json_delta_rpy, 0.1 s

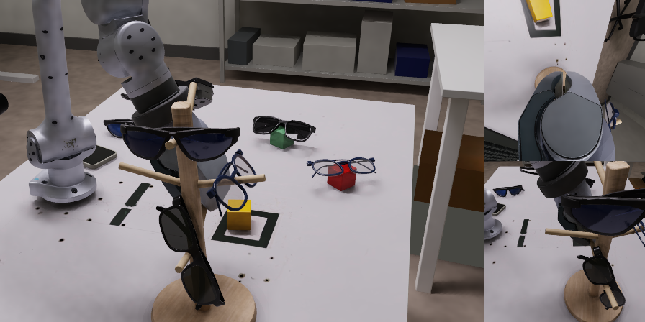R 344 -169 152, 47 -2 -88, 88 -4 47, 10. Camera 547 -857 594, -20 86 -48, 97 23 0

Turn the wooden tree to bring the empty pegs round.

{"arm": {"position": {"x": -0.8, "y": -0.1, "z": 0.0}, "rotation": {"roll": -0.1, "pitch": 0.2, "yaw": 0.7}, "grip": 0.00}}
